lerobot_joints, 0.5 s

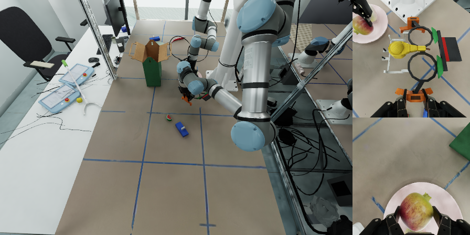R joints 15 -46 97 -89 94 36, 303 42 74, 12 13 -98, 70 -71 0, 76. L joints -42 -88 -124 -100 -129 75, 322 372 161, -14 -15 -98, -70 71 -1, 39. Camera 388 1115 996, 1 -56 -83, -100 -3 1
{"right_j1.pos": 14.6, "right_j2.pos": -46.0, "right_j3.pos": 96.9, "right_j4.pos": -88.9, "right_j5.pos": 93.9, "right_j6.pos": 35.9, "right_grip.pos": 87, "left_j1.pos": -42.3, "left_j2.pos": -87.6, "left_j3.pos": -123.6, "left_j4.pos": -100.4, "left_j5.pos": -128.7, "left_j6.pos": 74.6, "left_grip.pos": 44}

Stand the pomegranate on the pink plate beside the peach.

{"right_j1.pos": 14.3, "right_j2.pos": -46.3, "right_j3.pos": 96.0, "right_j4.pos": -87.9, "right_j5.pos": 93.7, "right_j6.pos": 36.1, "right_grip.pos": 41, "left_j1.pos": -42.3, "left_j2.pos": -87.6, "left_j3.pos": -123.6, "left_j4.pos": -100.4, "left_j5.pos": -128.7, "left_j6.pos": 74.6, "left_grip.pos": 0}
